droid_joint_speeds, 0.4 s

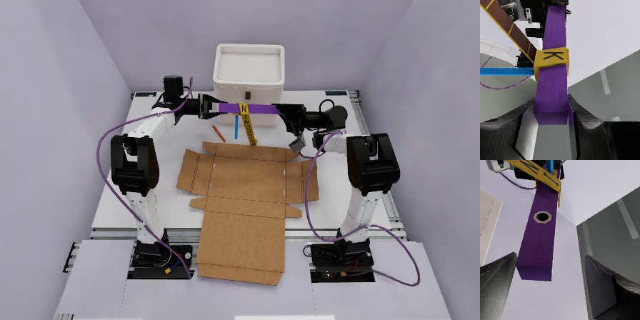R joints 7 116 65 82 -82 -103, 423 -89 272, 0 100 6, -69 -4 72, 76. L joints -6 118 93 -9 83 -104, 426 84 275, 0 -100 -7, 73 -5 68, 30. Camera -117 27 853, 51 1 -86, 0 -100 -2

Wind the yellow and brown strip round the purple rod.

[0.00, 0.00, 0.00, 0.01, 0.00, 0.01, 0.07, 0.00, 0.00, 0.03, -0.09, -0.01, 0.07, 1.00]
